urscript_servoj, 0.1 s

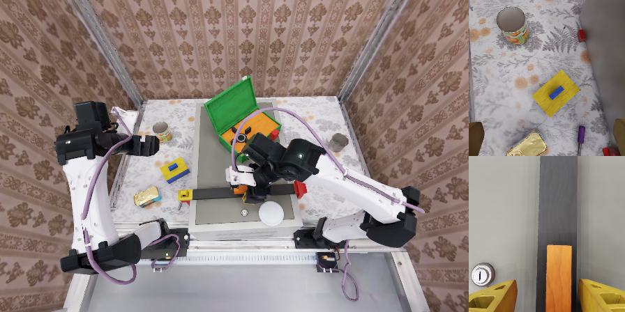R joints 60 80 88 -73 -17 -30, 110 -12 253, -6 49 -87, 100 9 -1, 44. L joints 11 67 89 -78 13 17, 258 329 304, 57 -8 -82, -13 -99 1, 92. Camera -108 3 845, 50 3 -87, 0 -100 -3
servoj([1.0397, 1.4027, 1.5358, -1.2691, -0.2891, -0.5307]) # right
rq_move(135) # right
servoj([0.1846, 1.1738, 1.5584, -1.3645, 0.2253, 0.3006]) # left
rq_move(4) # left

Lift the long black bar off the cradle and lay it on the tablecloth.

servoj([1.0448, 1.4018, 1.4982, -1.2086, -0.2616, -0.4989]) # right
rq_move(136) # right
rq_move(1) # left
